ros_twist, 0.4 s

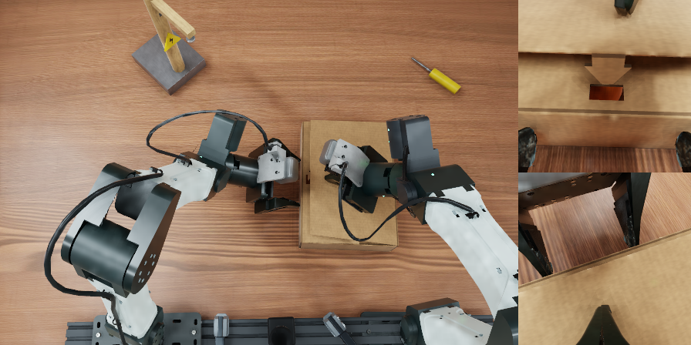R 269 -97 103, 25 66 -71, 93 -36 0, 0. L 282 -29 48, -5 -86 -51, -100 5 1, 81. Camera 20 2 890, 32 4 -95, -1 -100 -5

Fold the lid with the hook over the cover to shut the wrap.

right_twist: {linear: {x: 0.002, y: 0.005, z: -0.034}, angular: {x: 0.00, y: 0.00, z: 0.00}}
right_gripper: {position: 0.000}
left_twist: {linear: {x: 0.000, y: 0.000, z: 0.000}, angular: {x: 0.00, y: 0.00, z: 0.00}}
left_gripper: {position: 0.080}
